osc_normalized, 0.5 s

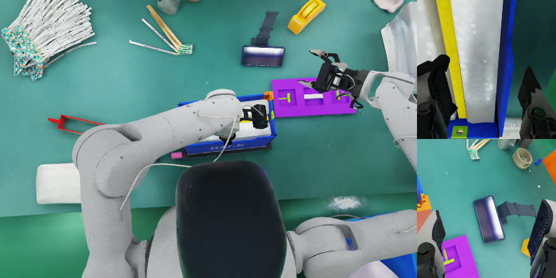R 494 -285 343, 49 78 -38, 85 -34 40, 85. L 333 -55 235, -1 -11 -99, -100 -5 2, 62. Camera 147 17 1279, 16 -1 -99, -6 -100 0

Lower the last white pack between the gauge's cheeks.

[0.000, 0.000, 0.000, 0.000, 0.000, 0.000, -0.39, -0.024, 0.339, 0.124, 0.004, -0.018, -0.013, -0.13]
